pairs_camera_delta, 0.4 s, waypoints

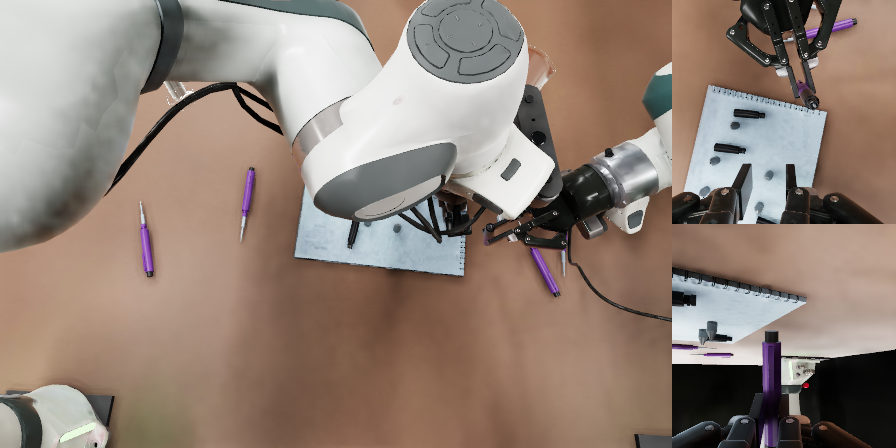R 248 15 675, -88 44 17, 37 87 -31, 14. L 155 -32 590, 22 24 95, 10 96 -27, 28. Camera 748, 0 -33 -94

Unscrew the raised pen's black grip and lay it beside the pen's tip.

R: position x=+0 y=+0 z=+0 rotation rx=+0.0 ry=-0.1 rz=+0.0 grip=-14 | L: position x=+53 y=+28 z=-19 rotation rx=+5.0 ry=+6.8 rz=+11.0
